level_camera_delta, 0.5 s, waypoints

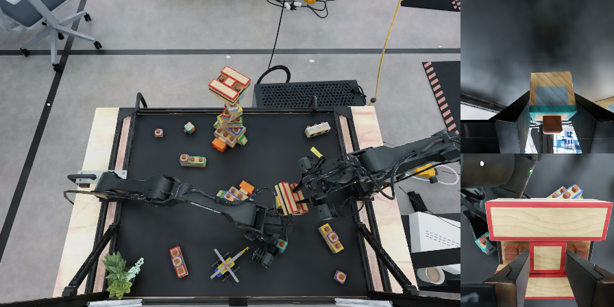R 205 823 226, -68 72 -18, -25 0 97, 31. L 175 967 95, 54 78 -32, 50 0 86, 31. Camera 1010, 0 91 41, 100 0 0

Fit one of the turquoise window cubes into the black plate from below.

R500500500500500500469 L490508507500500500469
